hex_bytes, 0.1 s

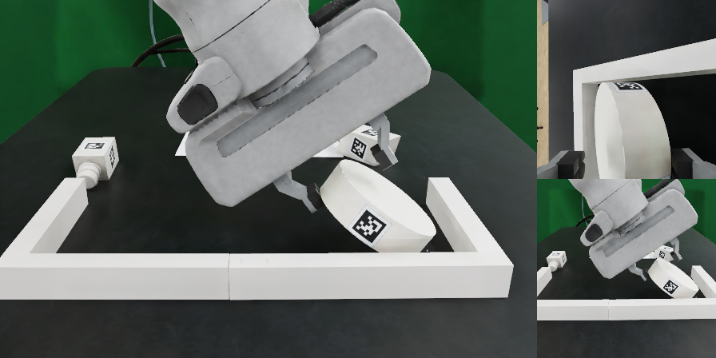R 66 192 457, 57 82 0, -82 57 0, 55. Camera 261, 0 39 92, 100 0 0

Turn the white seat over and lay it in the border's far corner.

80083D83F84C80780346D
